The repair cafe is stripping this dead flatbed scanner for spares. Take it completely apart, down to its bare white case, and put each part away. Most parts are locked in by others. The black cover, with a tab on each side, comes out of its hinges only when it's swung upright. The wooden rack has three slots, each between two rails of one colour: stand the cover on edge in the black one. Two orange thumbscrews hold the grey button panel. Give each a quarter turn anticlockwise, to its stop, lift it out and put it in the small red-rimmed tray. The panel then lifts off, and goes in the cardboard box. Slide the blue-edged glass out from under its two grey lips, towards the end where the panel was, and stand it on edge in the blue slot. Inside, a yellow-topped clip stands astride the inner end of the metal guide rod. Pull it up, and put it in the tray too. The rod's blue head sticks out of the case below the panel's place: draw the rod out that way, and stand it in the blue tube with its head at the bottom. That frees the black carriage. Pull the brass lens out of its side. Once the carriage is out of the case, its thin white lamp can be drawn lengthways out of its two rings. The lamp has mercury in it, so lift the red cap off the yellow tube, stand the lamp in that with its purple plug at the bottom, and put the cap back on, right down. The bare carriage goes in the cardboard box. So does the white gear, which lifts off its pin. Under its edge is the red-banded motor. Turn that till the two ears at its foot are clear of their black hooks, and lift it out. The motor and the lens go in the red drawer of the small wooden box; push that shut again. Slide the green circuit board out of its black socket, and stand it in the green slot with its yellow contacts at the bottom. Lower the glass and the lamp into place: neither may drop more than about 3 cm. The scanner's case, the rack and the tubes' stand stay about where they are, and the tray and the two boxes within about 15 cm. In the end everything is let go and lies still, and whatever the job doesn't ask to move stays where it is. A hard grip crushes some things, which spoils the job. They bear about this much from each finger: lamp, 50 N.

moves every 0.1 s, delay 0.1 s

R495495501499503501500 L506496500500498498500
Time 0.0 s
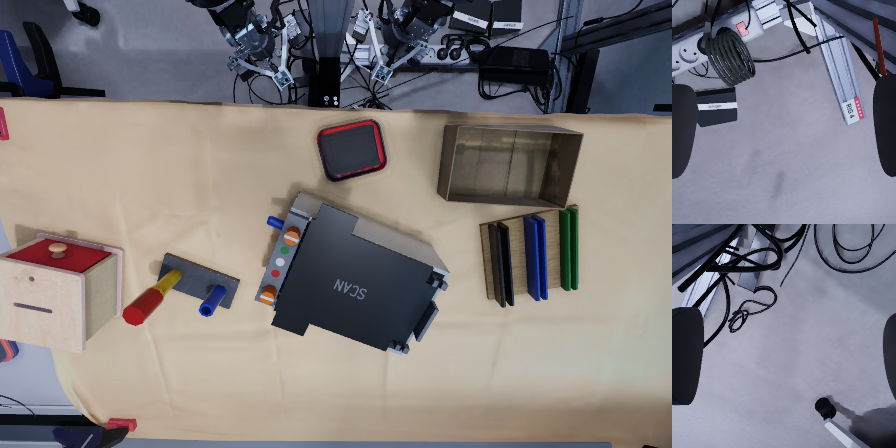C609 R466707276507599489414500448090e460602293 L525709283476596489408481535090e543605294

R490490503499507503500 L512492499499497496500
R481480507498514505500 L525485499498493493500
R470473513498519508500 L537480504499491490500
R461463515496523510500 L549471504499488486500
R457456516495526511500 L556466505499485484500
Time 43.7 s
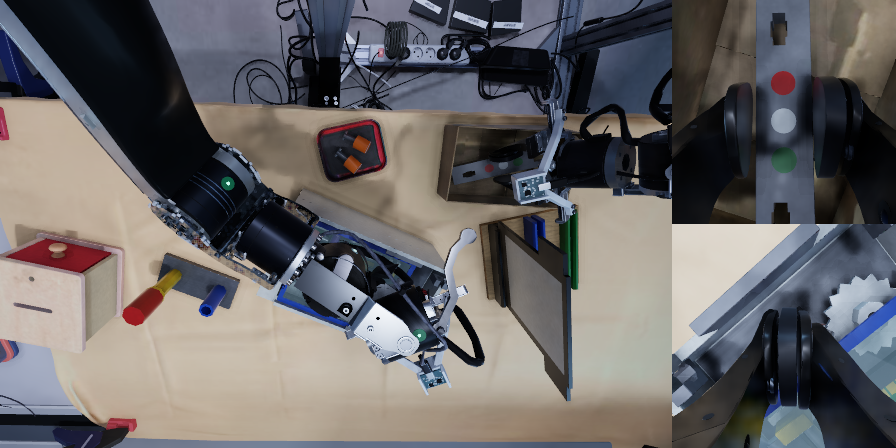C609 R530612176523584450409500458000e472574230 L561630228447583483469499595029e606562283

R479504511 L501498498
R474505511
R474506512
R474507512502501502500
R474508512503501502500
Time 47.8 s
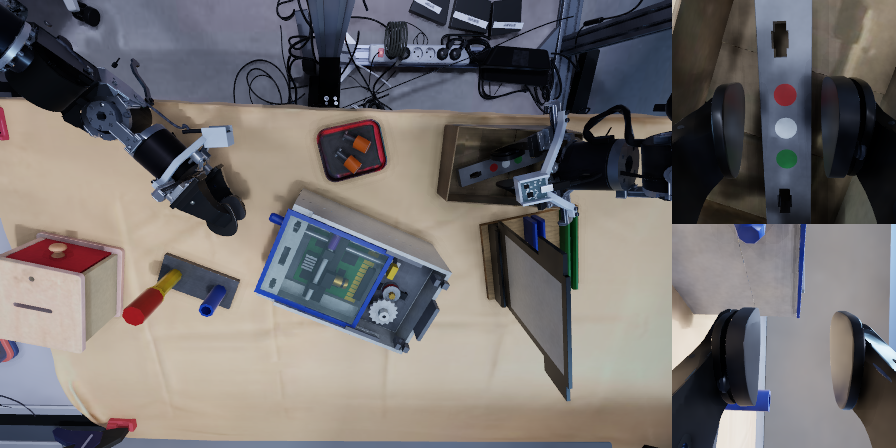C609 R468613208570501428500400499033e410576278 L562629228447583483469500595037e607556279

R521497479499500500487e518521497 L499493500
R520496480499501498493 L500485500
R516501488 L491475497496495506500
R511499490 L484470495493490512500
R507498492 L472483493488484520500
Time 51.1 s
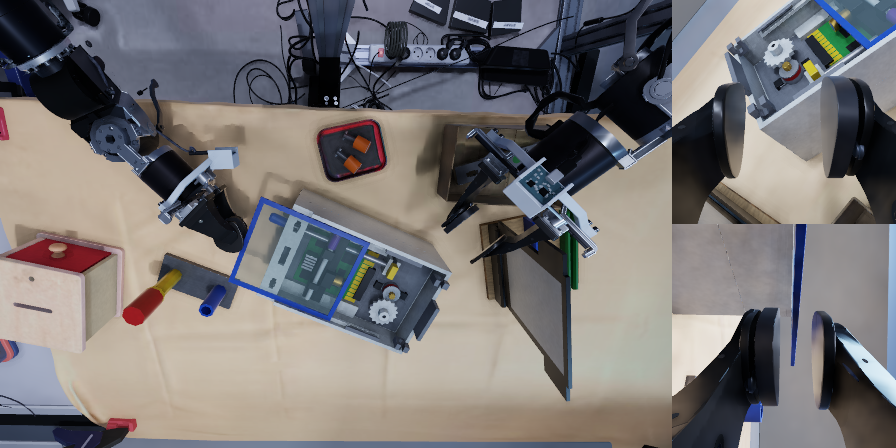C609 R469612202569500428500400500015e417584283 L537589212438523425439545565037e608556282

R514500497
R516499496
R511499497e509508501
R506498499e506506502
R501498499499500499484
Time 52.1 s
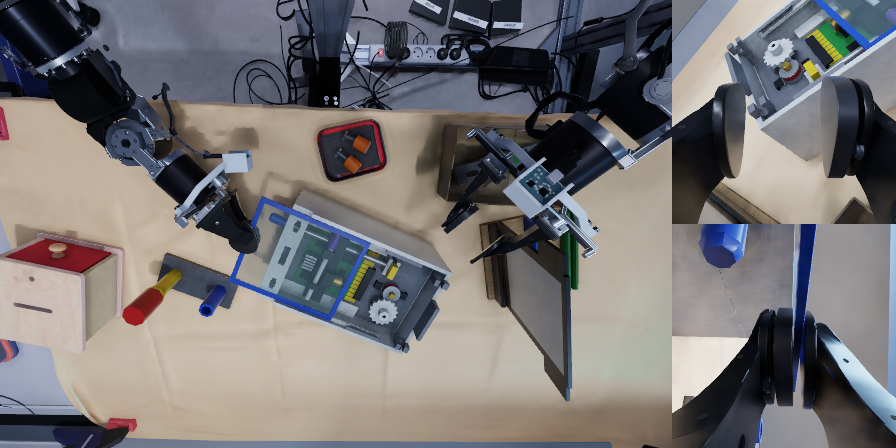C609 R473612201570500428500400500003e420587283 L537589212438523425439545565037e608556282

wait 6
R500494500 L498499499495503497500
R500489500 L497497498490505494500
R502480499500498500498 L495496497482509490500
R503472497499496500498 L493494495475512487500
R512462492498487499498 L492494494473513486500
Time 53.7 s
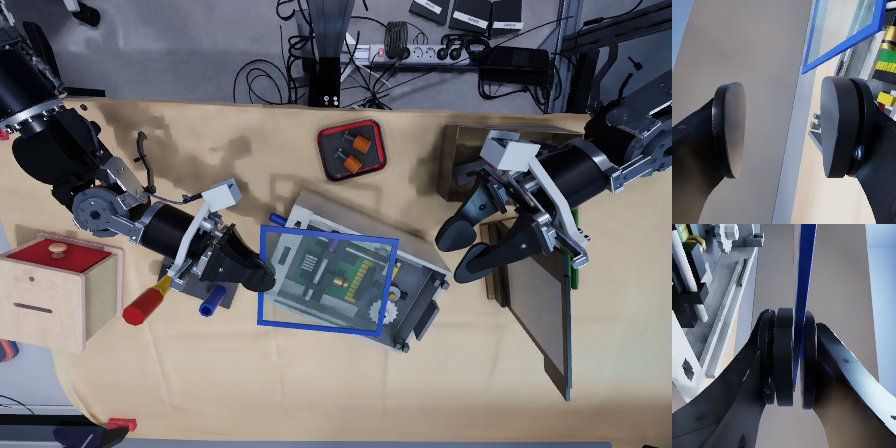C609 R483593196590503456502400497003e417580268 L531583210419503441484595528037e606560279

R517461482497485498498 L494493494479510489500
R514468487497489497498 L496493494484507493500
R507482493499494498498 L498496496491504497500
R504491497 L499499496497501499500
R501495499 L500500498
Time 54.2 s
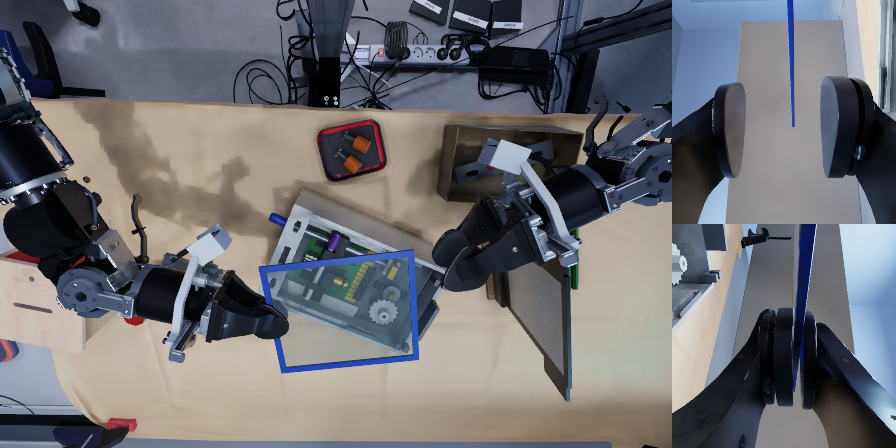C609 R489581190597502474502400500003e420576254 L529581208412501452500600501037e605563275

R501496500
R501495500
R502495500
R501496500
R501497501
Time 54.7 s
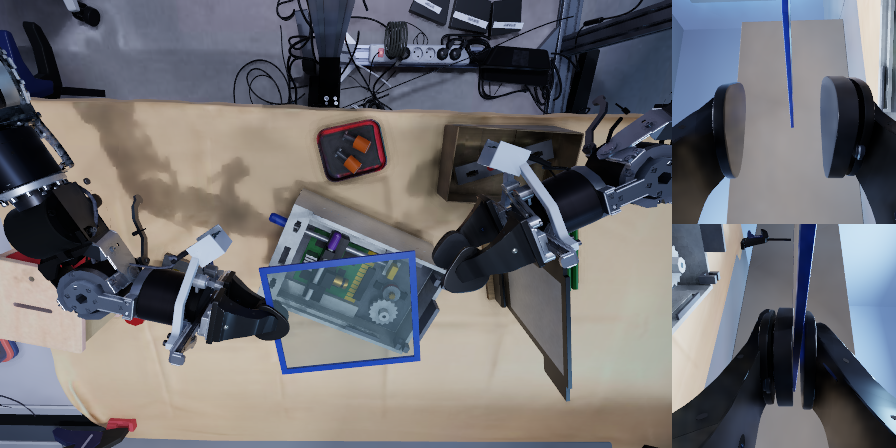C609 R489581190597502475501400499003e420576254 L529581208412500452500600501037e604563275

hold
hold
hold
hold
L493500497
L487500494
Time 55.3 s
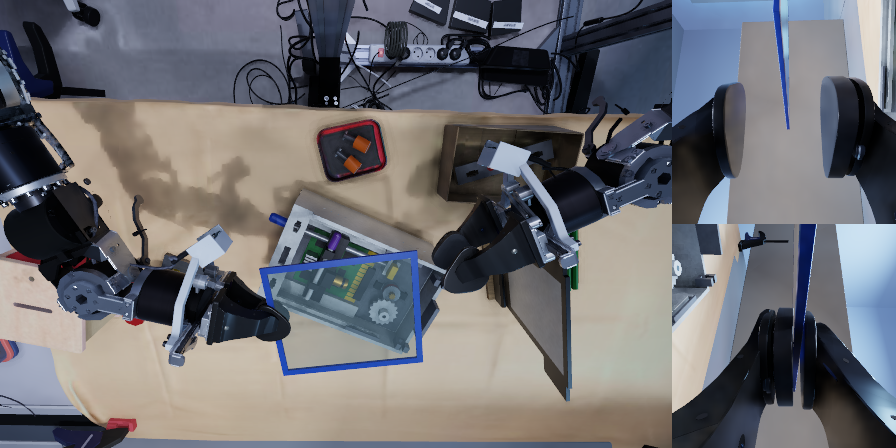C609 R490580190597501475501400499003e420576254 L529581208412501453500600501037e604563275

L480499491
L476498490
L477497491
L479497492
L487498496
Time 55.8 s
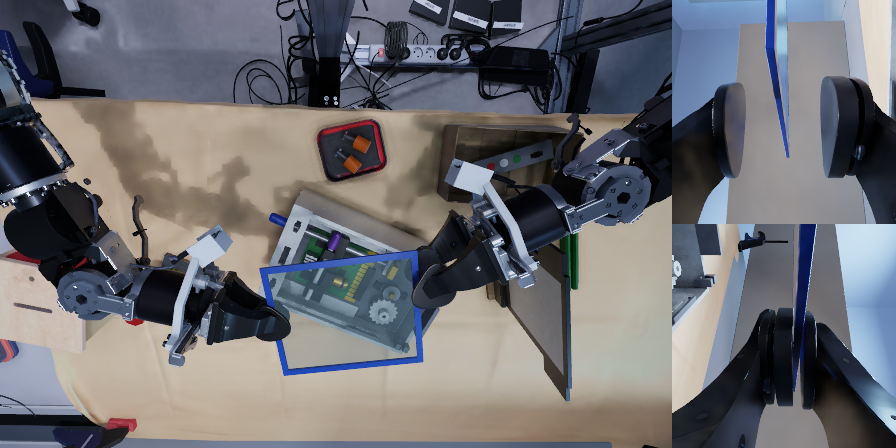C609 R490580190597501475501400499003e420576254 L521581203412501452501600500037e601569270

L494499499
L499501501501500500463
L500502501501500499463
L500502501501500499477
hold
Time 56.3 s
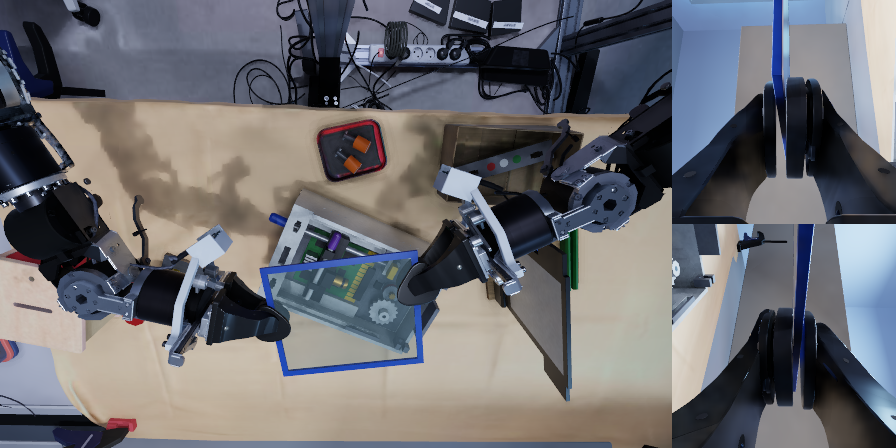C609 R490580190597501475500400500003e420576254 L519580202412500452500600501003e599570268

hold
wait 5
R500500499500500500528
R500500500500500500528
R500501499499500501520
L500497499
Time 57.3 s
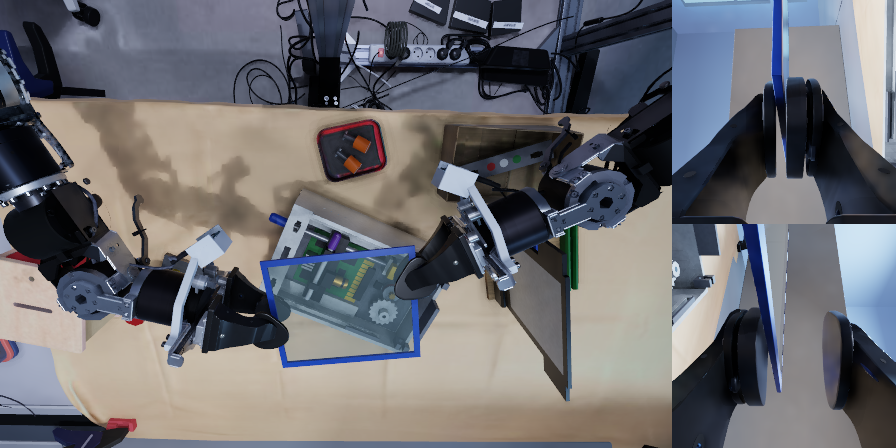C609 R490580190597500475500400499028e420576254 L518582203412503453502600502003e599570268

L500496499
L500496499
L500497499
L500498499
hold
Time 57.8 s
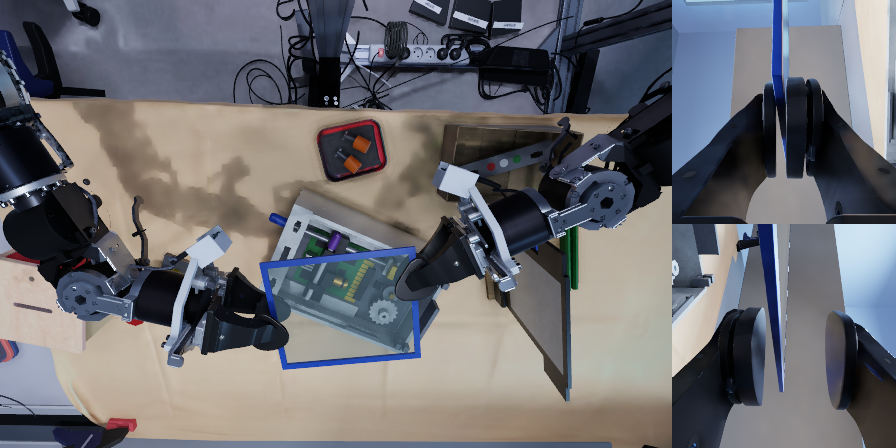C609 R490580190597500475500400500029e420576254 L518582202412502453501600502003e599570268

R493501502
R485500504
R467502507503504498500 L508496500500497503497
R451505508506508495500 L515492500501494506497
R449514507514516490500 L531485502503487511497
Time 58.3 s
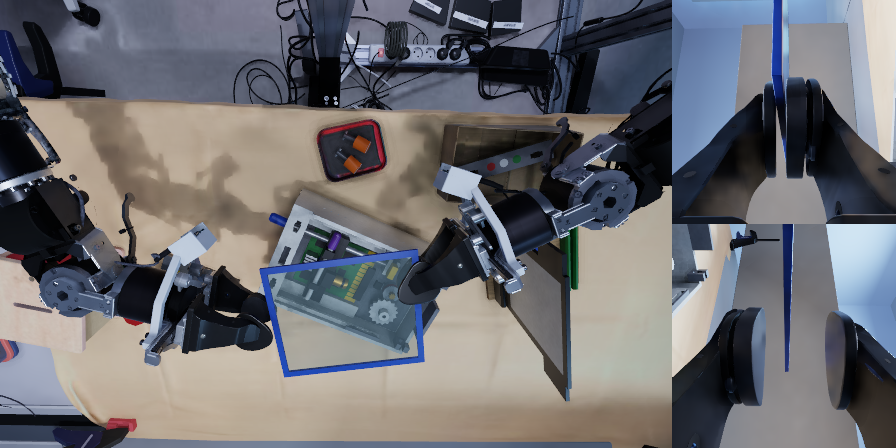C609 R483579192596497474496400499029e418575257 L520579202413498451498600500003e600569269

R454520503520523485500 L542482504504482514497
R460524504522525482506 L548483504505479516497
R463524505523525482506 L547487503507480517497
R463523505523525482507 L543489502508482518497
R463522506522525481500 L541490500508482519497
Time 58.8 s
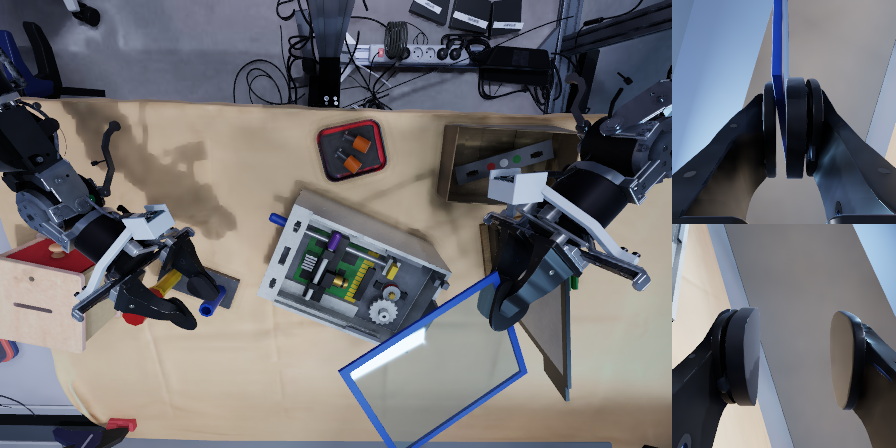C609 R462585191575485436462410476035e412577275 L541568201438478425467594500003e605562279

R463523506522525481505 L538491498508483519497e502496516
R464522506522525481500 L536491497507484520497e501501515
R463522506521524481500 L535492498507484521497
R462522507520524481500 L533496497509484522497
R456524508520524481500 L531495497508485521497
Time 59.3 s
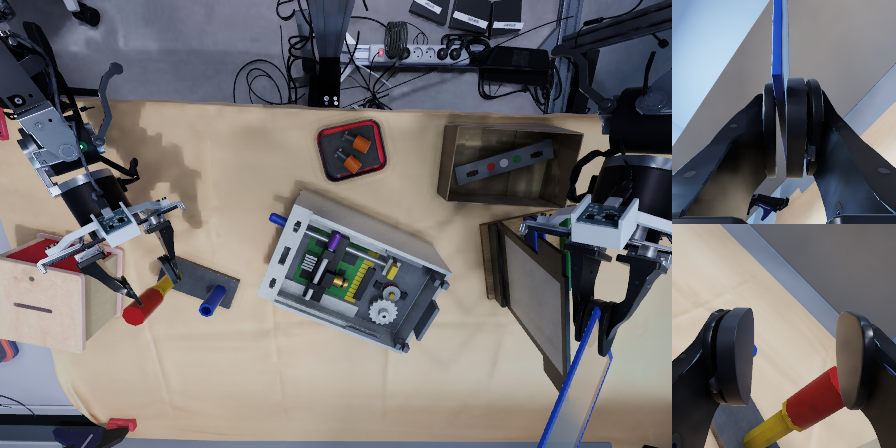C609 R442595191536496407425440474041e412578288 L562562198476473407435576495003e606560285

R454525510520523480500 L529496499507485522497
R447527513518522481500 L524507502509487522497
R444528515517521482500 L520514504511488523497
R439530517517521483500 L514524507513491522497
R439530517516521483500e500498508 L510529510513493522497
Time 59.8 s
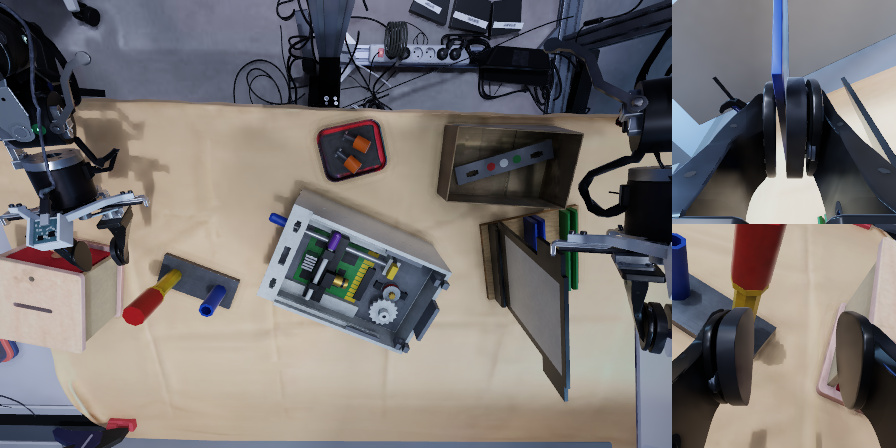C609 R417608196500522402403477495041e412577296 L577564197510487401413547485003e603567290

R442527516515519485500e500499503 L508536512515493522497e485523517
R446523514513518486500 L507539513516493522497e483524517
R462516510509512490500 L505539513515494523497
R474510506506508494500 L506539512515494523497
R487501501502503497500 L505540510512495517497
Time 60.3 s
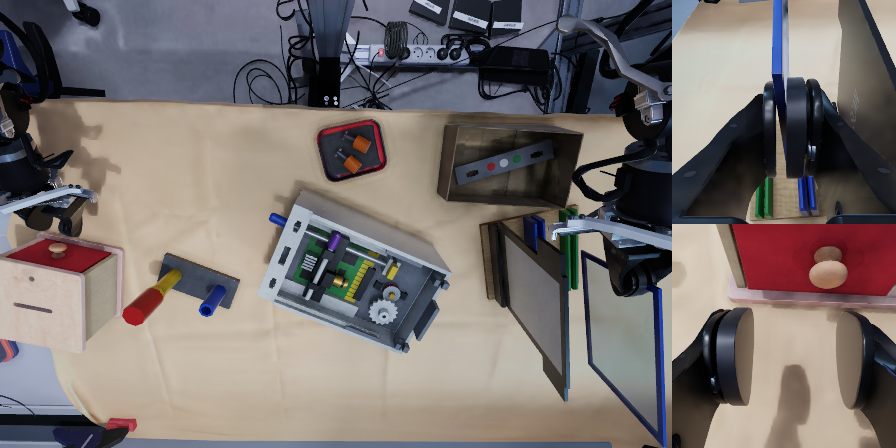C609 R394621203481546413402499521041e412577297 L581583203522522405403512480003e597576297

R494498499 L505541507509496512497e473528516
R498497499 L502534504505499506497e470530515
R499497499 L501526503
R499498499 L499517501
R498498499 L499511500e483513506
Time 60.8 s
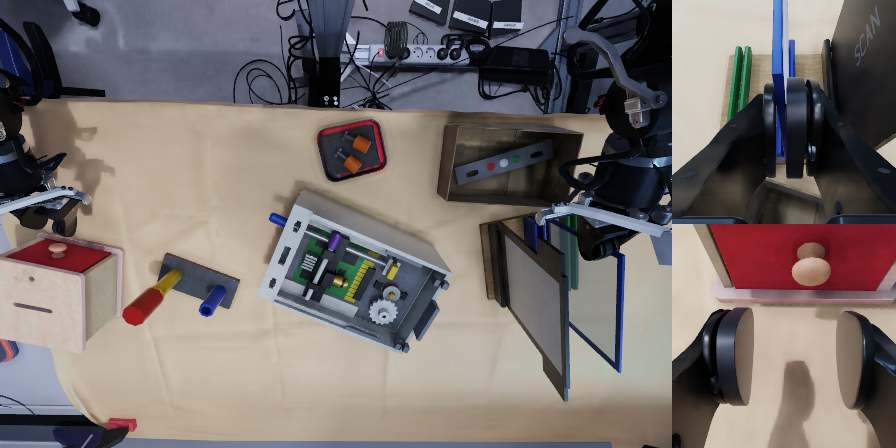C609 R392622203480547414403500522041e411577296 L583598206522537410403498476003e588585302

R499498500 L498506500e486511505
L499503501
hold
L499499499499501497497
L499499499499501497497
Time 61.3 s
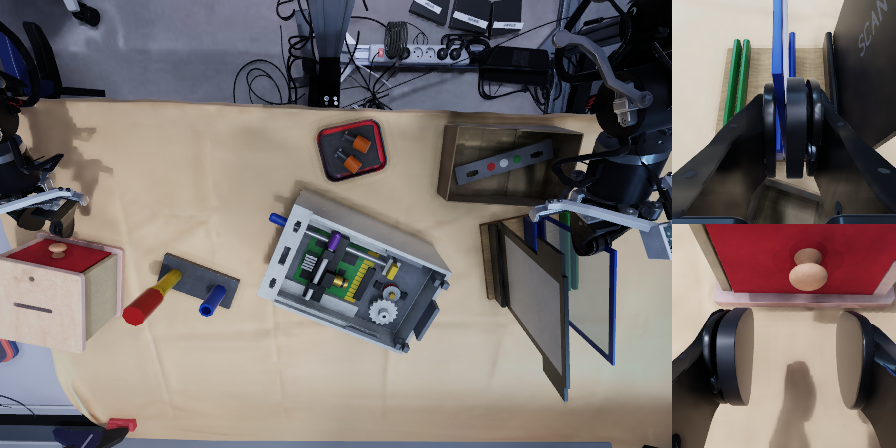C609 R391621203480547414402500522041e411576296 L583601206522536410403498475003e584588303

hold
hold
hold
hold
hold
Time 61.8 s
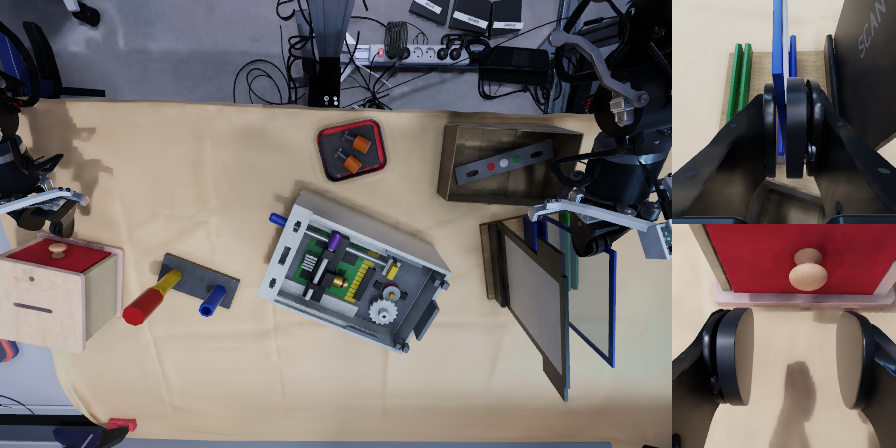C609 R391621203480547414402500522041e411576295 L583600206522535409403500476003e584588303

R497503493 L500502499
R494506486 L500504498
R492509480 L500506497
R493511476500499500500 L500506496e488510499
R496511478 L500509496e485511501
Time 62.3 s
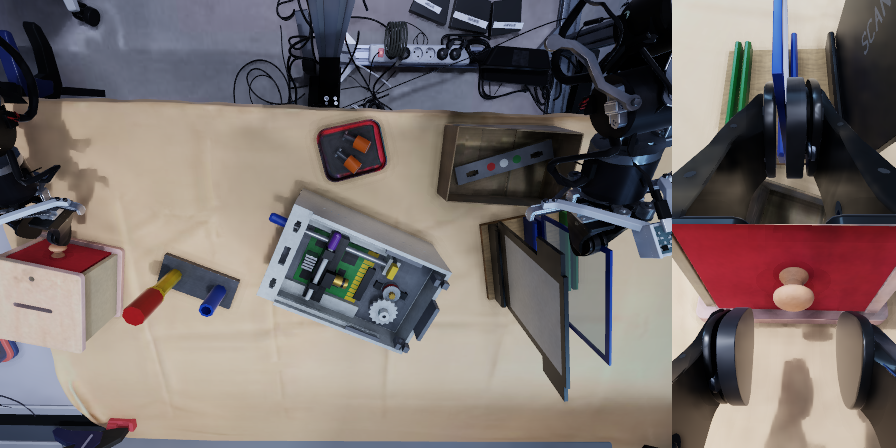C609 R388623198480547414402499522041e411577290 L583602205522535409403501477003e583589303

R499509481 L501513498
R502505488 L501514499
R503503495 L500517500
R503502499499499500460 L500516501
R503503500500499500460 L500515501
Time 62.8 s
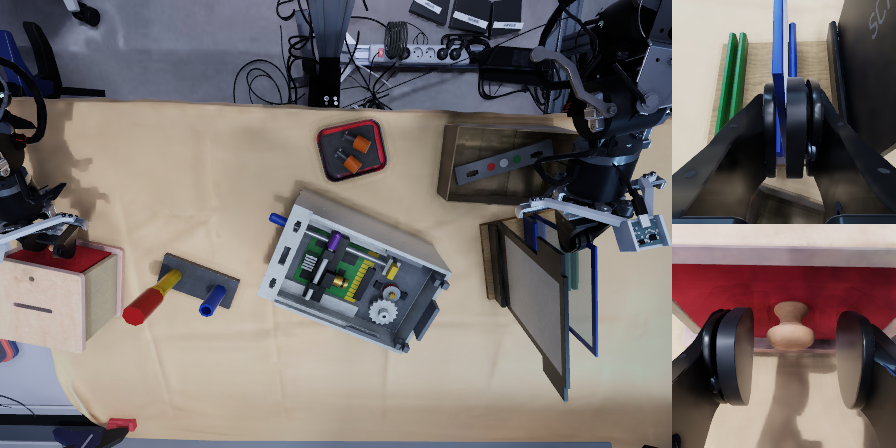C609 R386625192481547414402500522034e413580283 L583608204522534409403500476003e578592303

R502504500500500500473 L499509501
R501504501501501500477 L500504501
R501504501501500500477
R501504500500500500477
R503503507 L499502501
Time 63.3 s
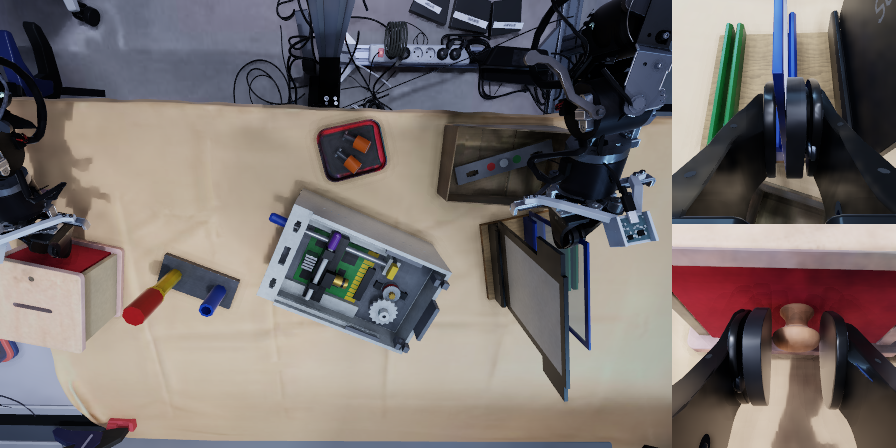C609 R387625192482546413402500521023e413580284 L583611204522535409403500476003e577593304

R505504514 L499502501
R507503523
R508504530
R508505533
R508505533
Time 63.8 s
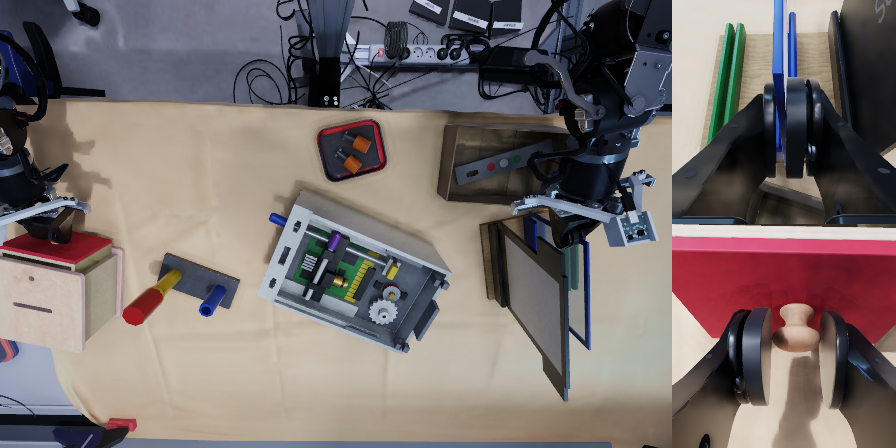C609 R389625199480545413402500522023e412579291 L583611204522535409403500476003e577593304

R509506534
R509505534
R508505530
R506505525
R504505516
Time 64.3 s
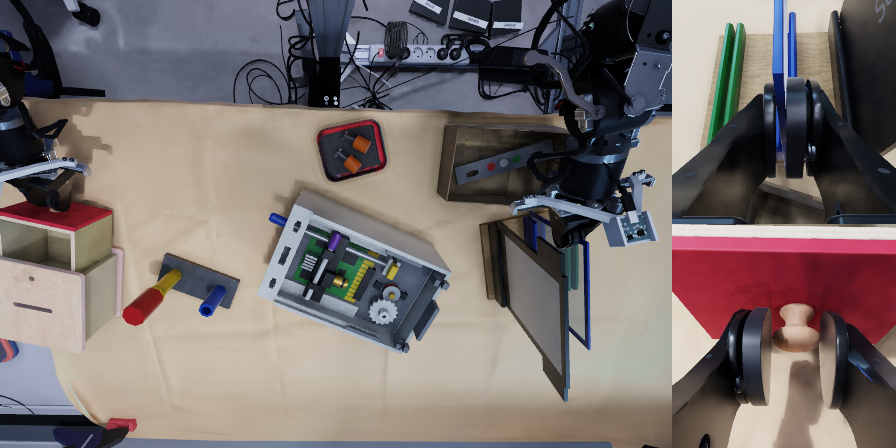C609 R392625212481545413402500521023e412575303 L583611204522535409403500476003e577593304

R502505509
R502504504
R501503503
R501504503
R501504503
R501503503
R500502502
R500502502
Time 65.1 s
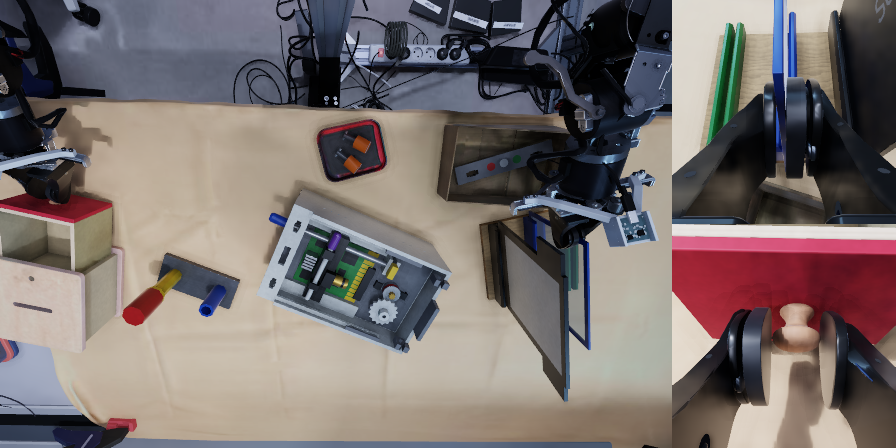C609 R392625215481545413402500521023e412574305 L583611204522535409403500476003e577593304

R500502501
R500502501
R500502501
R500502501
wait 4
R500501501501501500517 L500500500499500499523
R500501501501501500517 L500500500499500499523
R500499500500500500515 L501502501501500500517
R500493495496500501500 L500502501
R500494495497500501500
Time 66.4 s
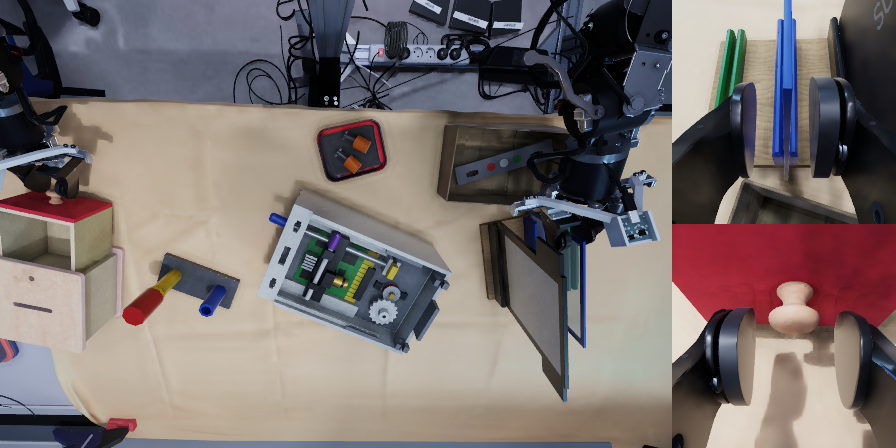C609 R392627216481548415402499521039e412574305 L583610204523533408403500476025e577593304

R500495496
R500497498
R500498499
R500498499
R501494504 L499499506
R503489509 L497498512
R513482514502495500500 L494495523
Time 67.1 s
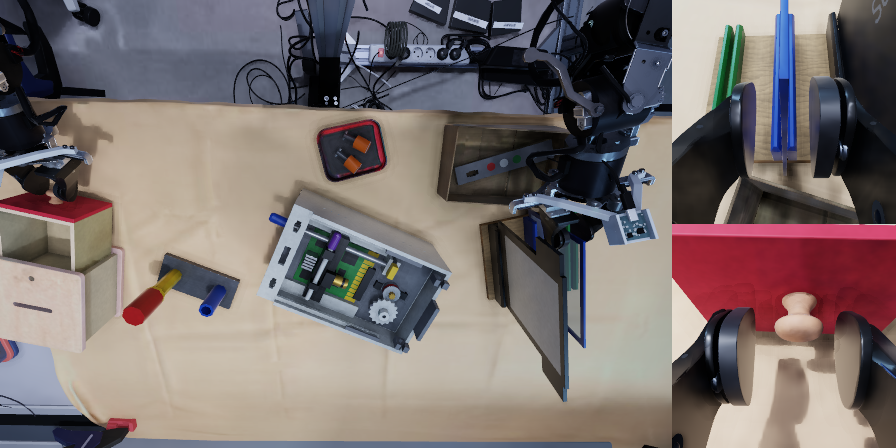C609 R393625216481546413402500521039e412573306 L582610205522534408403500477025e577592305

R523477516504491500500 L493493531500501500500
R539487498506482501500 L477495529505511500500
R551502481509475502500 L463499524511521500500
R558504471509473502500 L454498514514529500500
R558496466507474503500 L453498508514532499500
